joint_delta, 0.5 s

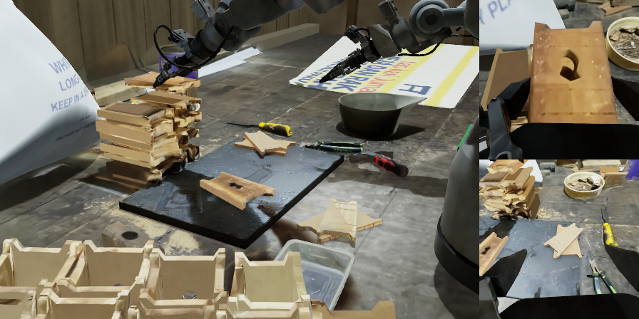R joints -91 68 23 116 19 -27 7, 425 -212 248, 82 11 -56, 14 -99 1, 101. L joints 10 -87 35 -42 -72 18 -36, 779 16 237, 77 0 -64, -1 -100 0, 93. Camera -52 1023 551, 47 -79 -38, -86 -51 0

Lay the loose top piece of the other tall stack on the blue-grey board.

L510511498467498503482495
